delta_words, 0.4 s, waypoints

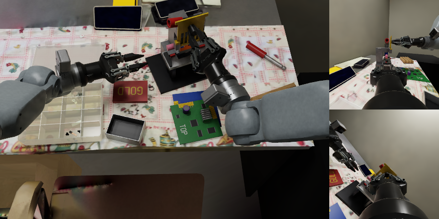R 74 651 584, -36 -1 93, 67 -70 25, 20. L -65 764 573, 91 17 39, 39 0 -92, 30. Camera 876, 0 88 47, 100 0 0

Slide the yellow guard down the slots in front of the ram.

R down 11 tipaway 0 close 20 L right 0 tipaway 0 open 1
